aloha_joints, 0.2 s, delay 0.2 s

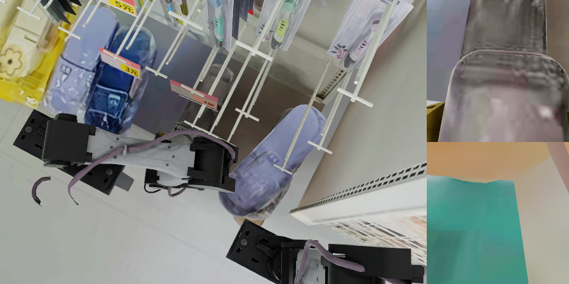R joints -65 91 94 -59 -47 -47, 267 -514 797, 83 -2 -56, -4 -100 -2, 94. L joints -68 203 72 51 -38 -70, 165 98 87, 63 9 -77, 10 -99 -4, 93. Camera -11 -84 1477, 16 8 -98, 46 -89 0
[-1.188, 3.551, 1.263, 0.897, -0.657, -1.226, 0.99, -1.135, 1.593, 1.634, -1.035, -0.828, -0.819, 1.00]

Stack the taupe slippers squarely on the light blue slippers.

[-1.185, 3.622, 1.376, 0.856, -0.635, -1.223, 0.96, -1.135, 1.593, 1.634, -1.035, -0.828, -0.819, 1.00]
